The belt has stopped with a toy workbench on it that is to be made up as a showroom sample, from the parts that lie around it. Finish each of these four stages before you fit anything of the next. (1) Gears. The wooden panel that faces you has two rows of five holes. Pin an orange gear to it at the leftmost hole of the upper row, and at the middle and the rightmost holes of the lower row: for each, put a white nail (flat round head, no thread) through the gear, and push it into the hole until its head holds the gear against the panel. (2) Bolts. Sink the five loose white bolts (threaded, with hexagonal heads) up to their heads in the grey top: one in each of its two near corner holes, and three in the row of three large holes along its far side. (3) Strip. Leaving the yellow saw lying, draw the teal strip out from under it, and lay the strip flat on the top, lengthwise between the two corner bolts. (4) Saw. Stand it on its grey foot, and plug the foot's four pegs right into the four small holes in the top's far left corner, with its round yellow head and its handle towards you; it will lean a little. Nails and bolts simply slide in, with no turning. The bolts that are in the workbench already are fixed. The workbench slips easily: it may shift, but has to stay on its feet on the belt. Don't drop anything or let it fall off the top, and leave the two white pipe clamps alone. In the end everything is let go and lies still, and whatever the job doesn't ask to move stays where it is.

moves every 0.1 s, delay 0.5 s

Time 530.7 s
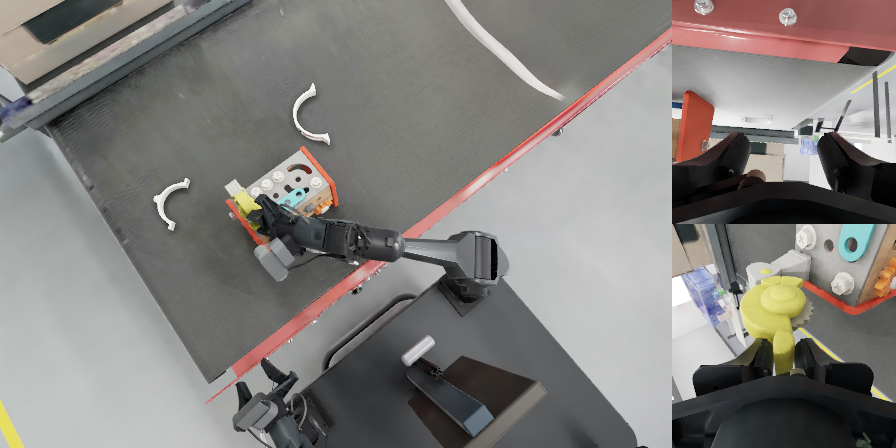C576 R459684296423558527540577450017 L453728215443549566427507432054

R500489501502499504490 L482491503498498510500
R500489500502499504490 L483491504498499510500
R500488501502499504490 L483491504498499510500
R500488501502499504490 L483491504498499510500
R500488501502499504490 L483490504498498510500
R500488500502499504490 L483491503498498510500
R500488501502499504490 L483491503498499510500
R500488501502499504490 L483491503498498510500
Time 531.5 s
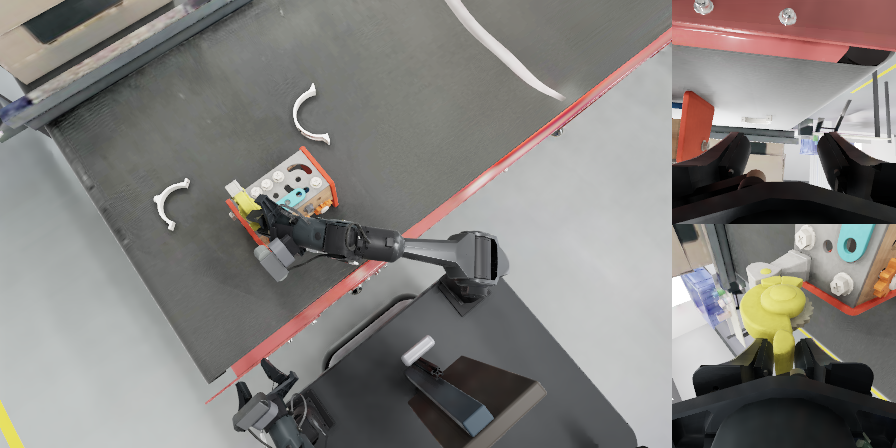C576 R459685296423558527540576450017 L453728215443549566427507432054

R500488501502499504490 L482491503498498509500
R500488501502499504490 L482491503498498510500
R500487501502499504490 L483491503498498510500
R500487500502499504490 L483491503498498510500
R500487500502499504490 L483491503498498510500
R500487501502499504490 L482491503498498509500
R500487501502499504490 L482491503498498509500
R500486501502499504490 L482491503498498509500
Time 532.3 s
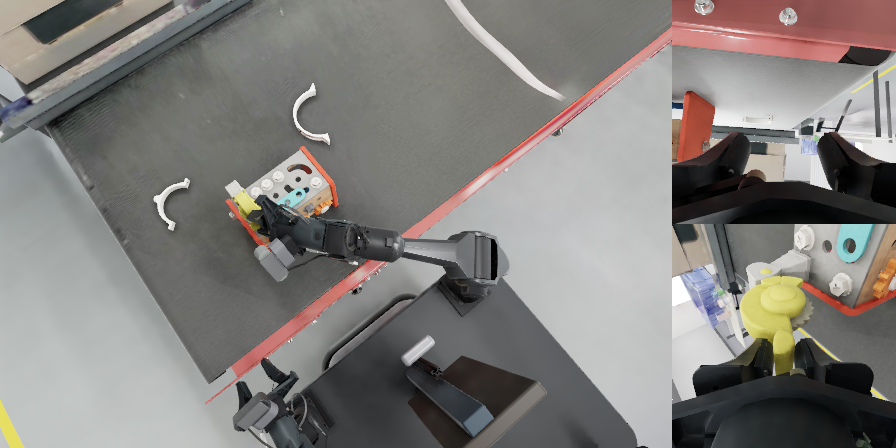C576 R459685296423558527541576450017 L453728215443549566427507432054

R500485501502499504490 L482491503498498509500
R500485501502499504490 L482491502498498509500
R500485501502499504490 L482491502498498510500
R500485501502499504490 L482491502498498510500
R500485501502499504490 L482491503498498510500
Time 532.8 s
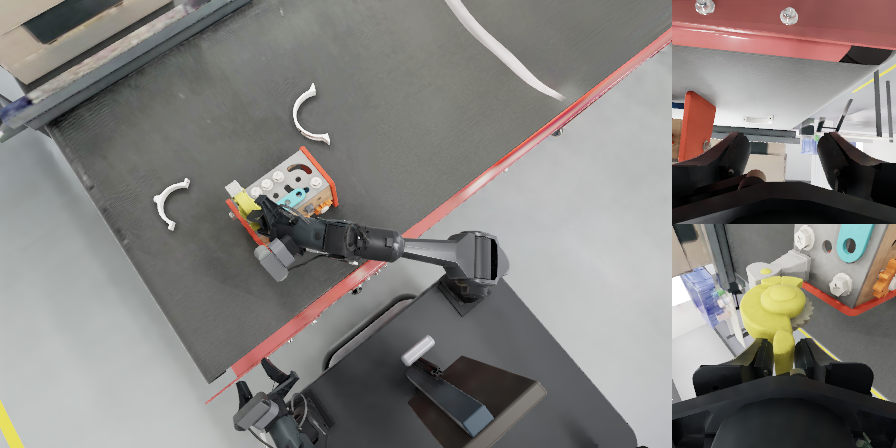C576 R459685296423558527541576450017 L453728215443549566427507432054

R500487500501499503490 L482491503498498510500
R500489500501500503490 L482491503498498510500
R500494500 L482491503498498510500
R500497499 L482491503498498509500
R499499498 L482491503498498509500
R499499498 L483491503498499509500
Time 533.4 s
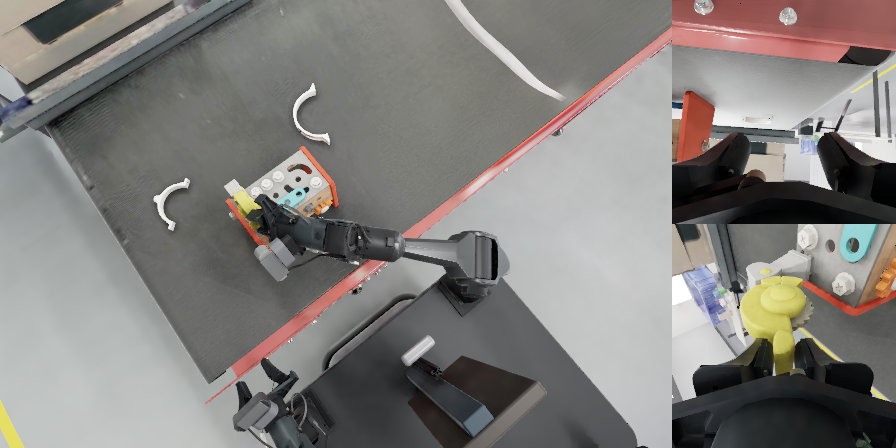C576 R459684296423557527540577451017 L453728215443549566427507432054

R499499499 L482491503498498509500
R499499498 L482491503498498510500
R499499498 L482491503498499510500
R499499498 L483491503498499510500
R499499498 L483491503498499510500
R499499498 L483491503498499510500
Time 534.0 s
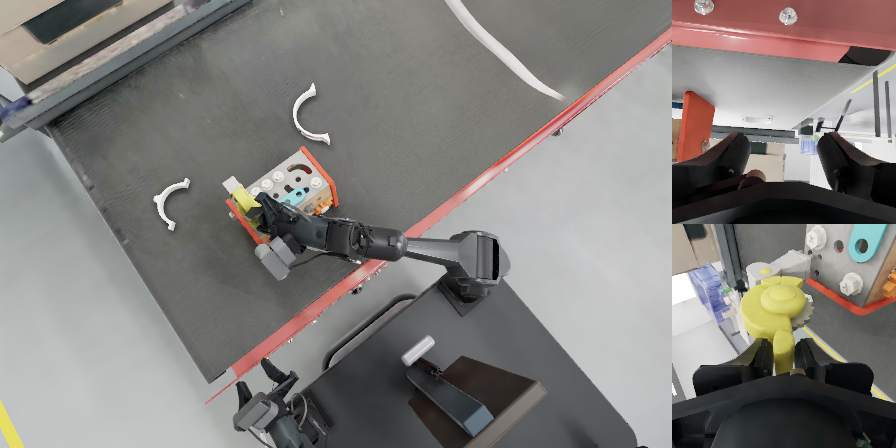C576 R459682296422556528539579452017 L453728215443549566427507432054

R499499498 L482491503498499510500
R499499498 L483491504498499510500
L483490504498499510500
L483490504498499510500
L483490504498499510500
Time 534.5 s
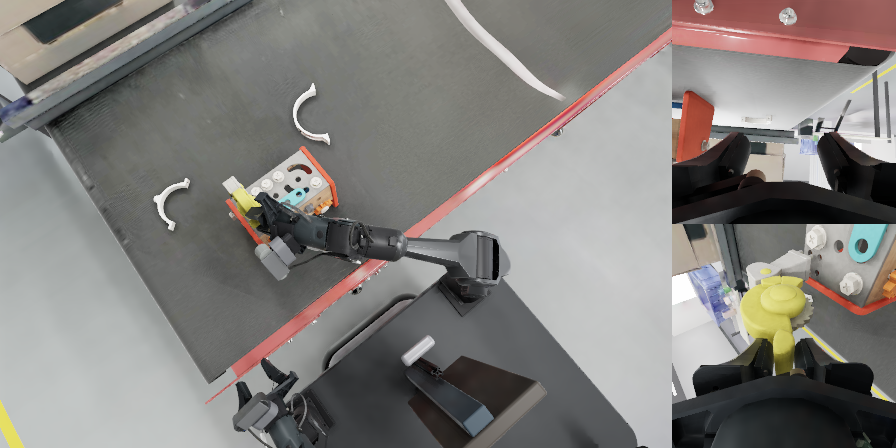C576 R459682296422556528539578452017 L453728215443549566427507432054

L484491504498499510500
L484491505498499510500
L484490505498499510500
L484490504498499510500
L484490504498499510500
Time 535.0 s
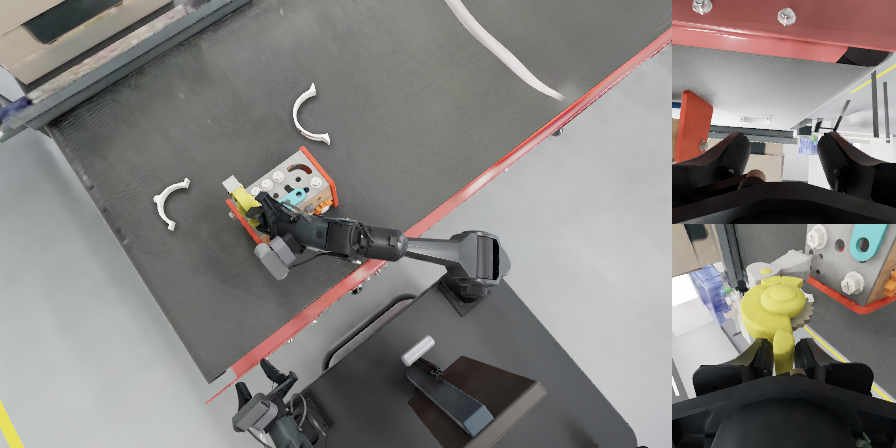C576 R459681296422555528538579451017 L453728215443549565428507431054

L483491504498499510500
L483491504498499510500
L483490504498499510500
R504502500500500503490 L483490504498499510500
R507505499499500506490 L483490504498499510500
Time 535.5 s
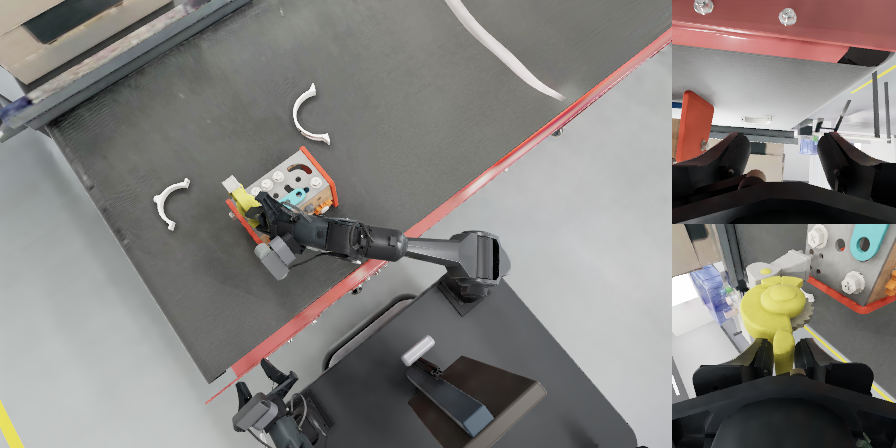C576 R459681296422555528538579451017 L453728215443549566427507432054

R508506499499500508490 L483490504498499510500
R507505499499500508490 L483490504498499510500
R505503499500500507490 L483491504498499510500
R505503499500500506490 L483490504498499510500
R504504500500500505490 L483490504498499510500
R504505500499500505490 L483490504498499510500
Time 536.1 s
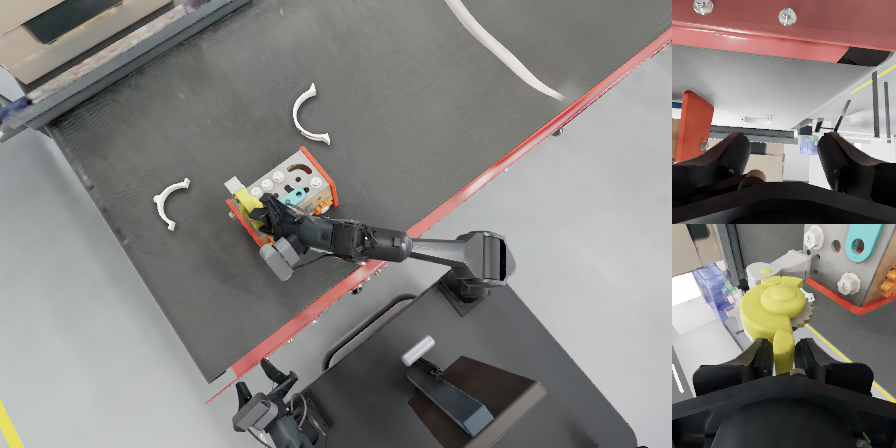C576 R461683296420553528536580451017 L453728215443549566427507432054

R503505500499500504490 L484490504498499510500
R501504501 L484491505498500510500
R499502502 L484491505498500510500
R499502502 L484490505498500510500
R499502502 L484490504498499510500
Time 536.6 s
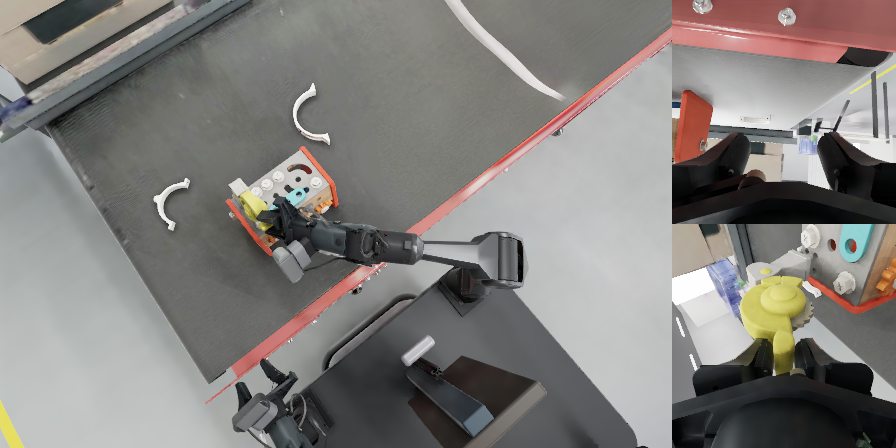C576 R464684295415546528529582451017 L453728215443549565428507431054

R499502502 L484490505497499511500
R499502502 L484491505497500511500
R499503502 L484491505497500511500
R499503502 L484490505498499510500
R499503502 L484490504498499510500
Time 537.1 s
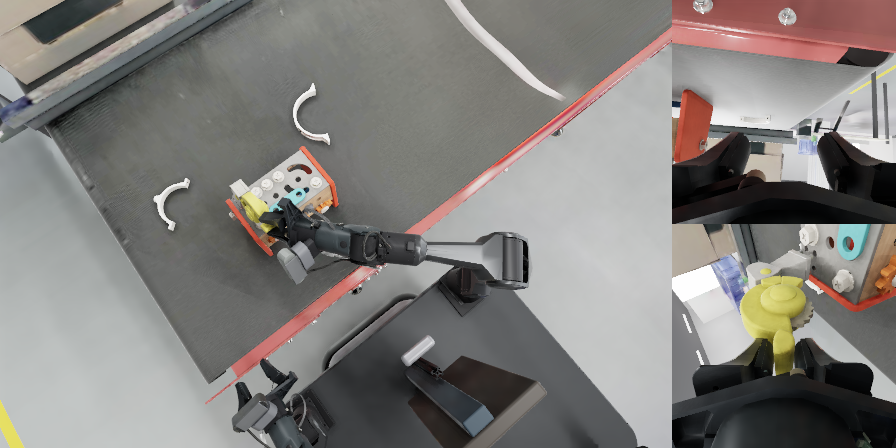C576 R465685295414543527526583451017 L453728215443549565428508431054

R498503502 L483491504498499510500
R498502502 L483490504498499510500
R499502502 L483491504498499510500
R499502502 L483490504498499510500
R499502502 L483490504498498510500
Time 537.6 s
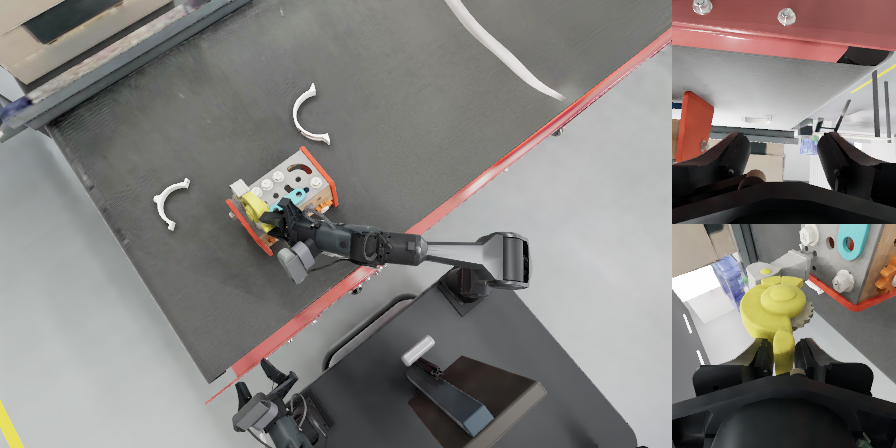C576 R465684295414543527526583451017 L453728215443549566427507432054

R498502502 L483490504498499510500
R498502502 L483491504498499510500
R499502502 L484491504498499510500
R499502502 L483490504498499510500
R498503503 L483490504498499510500
R497504504 L483491504498499510500
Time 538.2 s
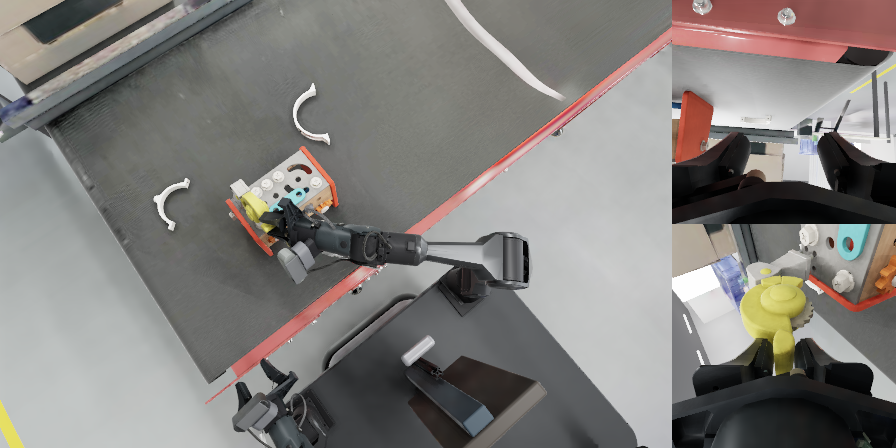C576 R465684295414543527526583451017 L453728215443549566427507432054

R497504503 L483490504498499510500
R497504502 L484490504498499510500
R497505501 L484490505498499510500
R497505501 L484491505498499510500
R497505501 L484490505498499510500
R497505501 L484490505498499510500
R497505501 L483491504498499510500
R497505501 L483491504498499510500
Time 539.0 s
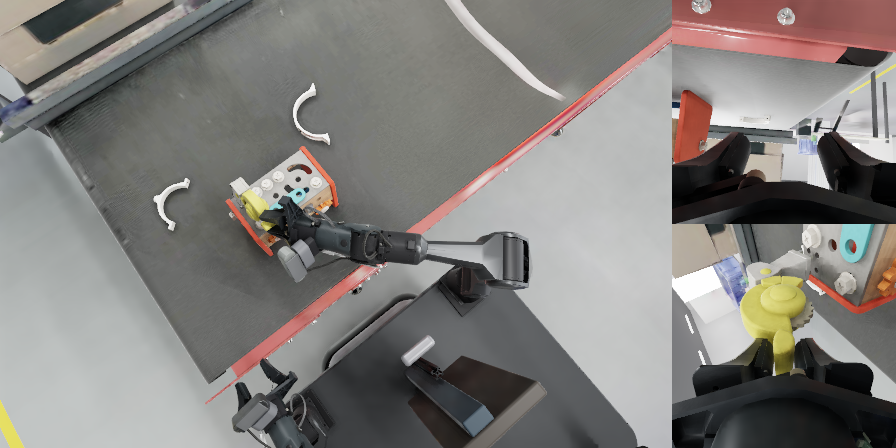C576 R465684296414542528525583451017 L452728215442549565428507431054

R497505501 L483491504498499510500
R498505501 L483491504498499510500
R498503501 L483490504498499510500
R498502500 L483491503498499510500
R498502500 L483491504498499510500
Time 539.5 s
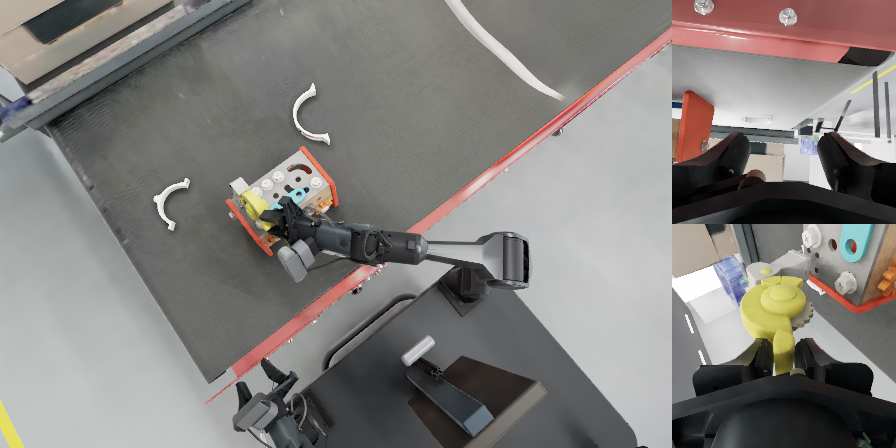C576 R465684296414542528525583451017 L453728215443549566427507432054

R499502500 L483491504498499510500
R499502500 L483490504498499510500
R499502500 L483490504498499510500
R499502500 L483490504498499510500
R498502500 L484491504498499510500
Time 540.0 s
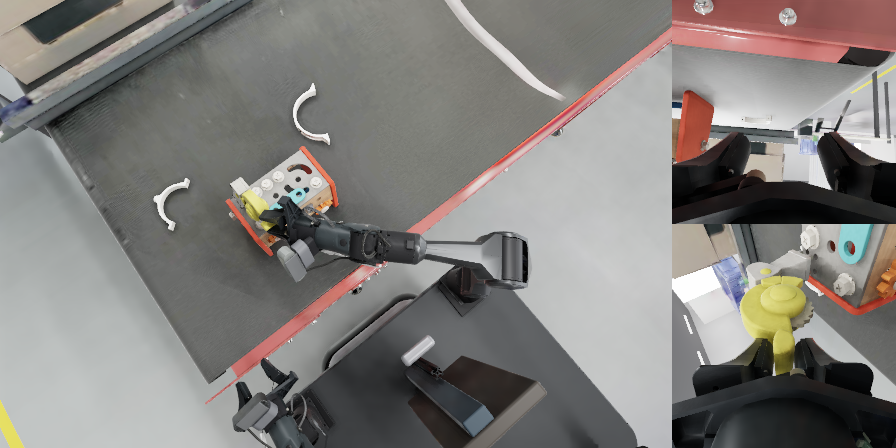C576 R465685296414543528526583451017 L453728215443549566427507432054

R499502500 L484490505498500510500
L484490505498500510500
L484490505498500510500
L484491505498499510500
L484491505497499510500
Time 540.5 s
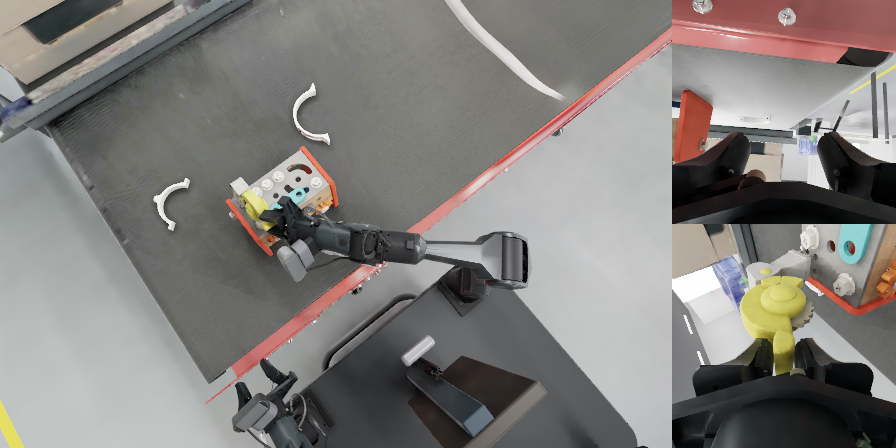C576 R465685296414543528526583451017 L453728215443549565428508431054

L484490505497500511500
L484490505498500511500
L484491505498499510500
L484490505498499510500
L484491504498499510500
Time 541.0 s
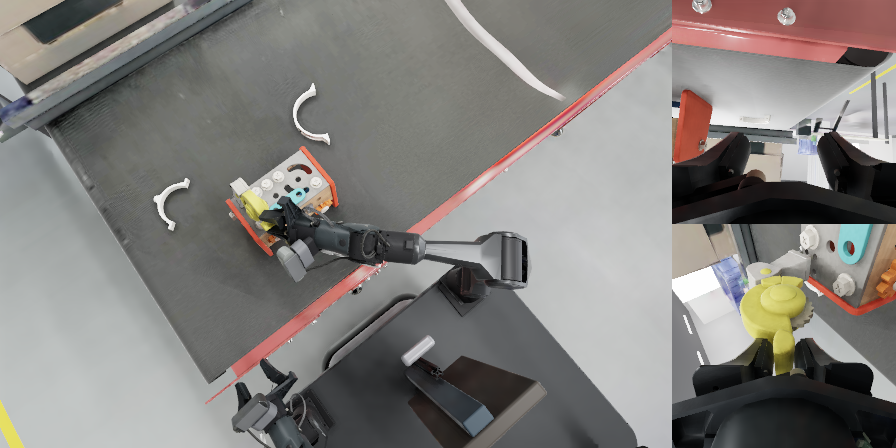C576 R464685296414543527526583451017 L453728215443549565428508431054

L484491504498499510500
L483491504498499510500
L483490504498499510500
L483490504498499510500
R500501500 L483491504498499510500
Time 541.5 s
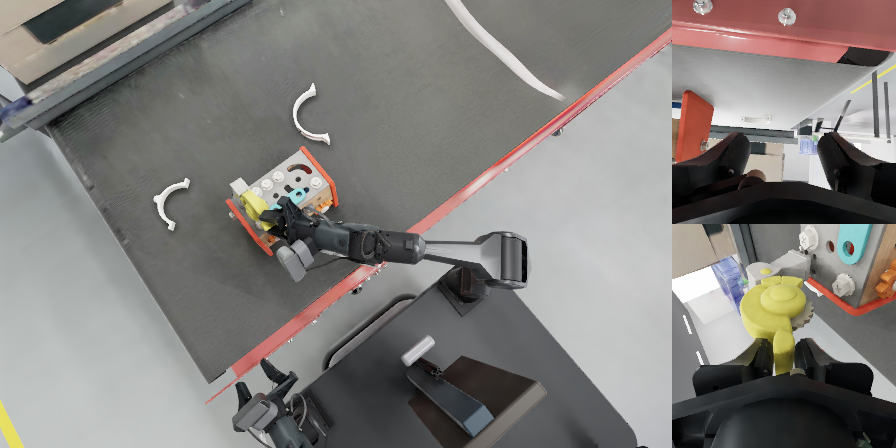C576 R464685296414543527526583451017 L453728215443549566427507432054

R501503500 L483491504498499510500
R502505499 L483490504498499510500
R503506499 L484490504498499510500
R504505500 L484491505498499510500
R506505500 L484491505498499510500
R504506500499501497490 L484490505498499510500
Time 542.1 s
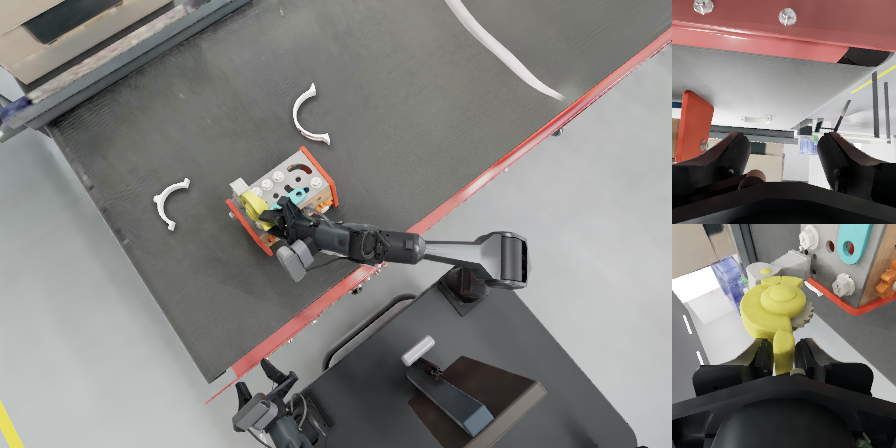C576 R464685296414543527526583451017 L453728215443549566428507431054

R502506501499501495490 L484490505498499510500
R500505502499501493490 L483491504498499510500
R498505502499501492490 L483491504498499510500
R497506502499501492490 L483490504498499510500
R497506502499501492490 L483490504498499510500
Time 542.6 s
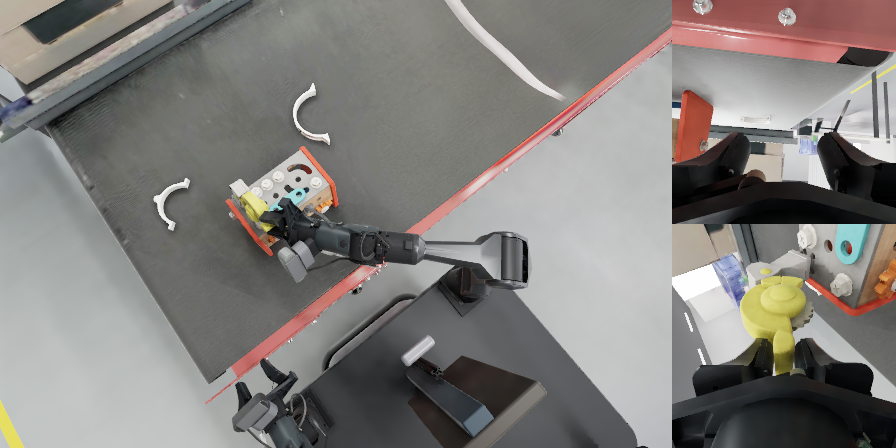C576 R464687296413542527525584451017 L453728215443549566428507431054

R497507502499501492490 L483490503498499510500
R496507501499501491490 L483491504498499510500
R497508501499501491490 L483490504498499510500
R497508501499501491490 L483490504498499510500
R498509500499501491490 L483491504498499510500
